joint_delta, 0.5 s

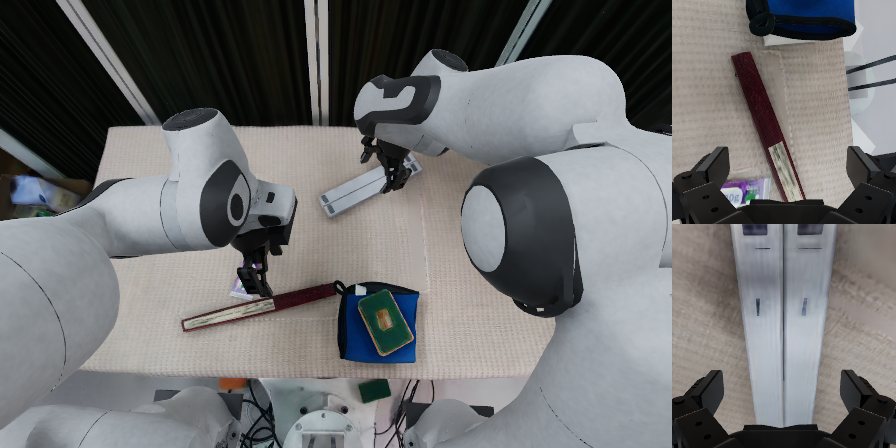R joints 5 32 6 -114 23 136 6, 552 -90 47, -18 29 -94, -85 -52 0, 85. L joints -3 -17 -14 -158 -25 121 48, 277 108 163, -35 -21 -91, -94 6 34, 85. Camera 106 -10 857, 36 1 -93, 5 -100 1

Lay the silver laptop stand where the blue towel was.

R500523501504504518489501 L500500500500500500500501
